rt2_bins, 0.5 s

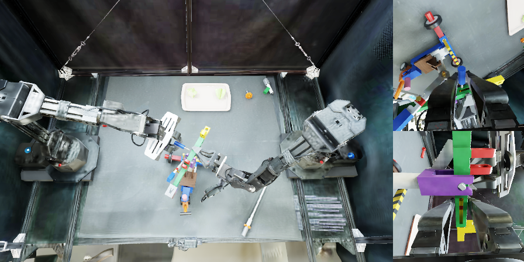R -30 -18 186, 51 86 1, -5 2 100, 18. L -11 39 190, 14 -37 -92, 82 -47 32, 12. Camera -319 -5 974, 41 -2 -91, -2 -100 2

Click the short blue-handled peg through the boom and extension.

0 128 128 128 128 128 127 255 128 126 128 128 127 128 255
